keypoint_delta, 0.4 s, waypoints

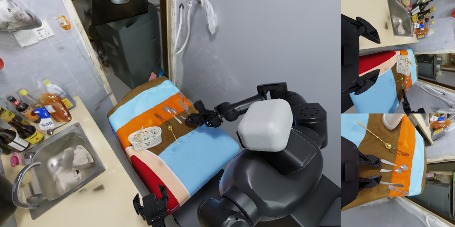R 114 1001 621, -53 71 47, 67 0 74, 29. L -107 853 144, -31 60 74, 92 1 38, 92. Camera 1032, 0 83 55, 100 0 0

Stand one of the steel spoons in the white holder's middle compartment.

R482524516503499503497499496
